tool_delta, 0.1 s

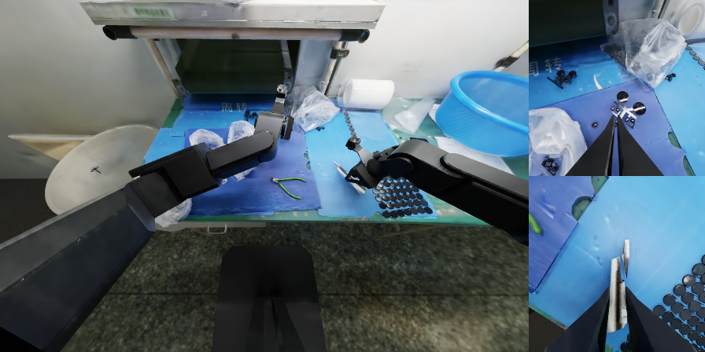R 285 422 236, -18 95 25, 78 -2 63, 22. L 50 367 410, 19 66 73, 97 0 -26, 4. Base. Camera 460, 0 87 49, 100 0 0

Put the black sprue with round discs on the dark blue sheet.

R499496498502499500478 L500499498500498499496 B500500500
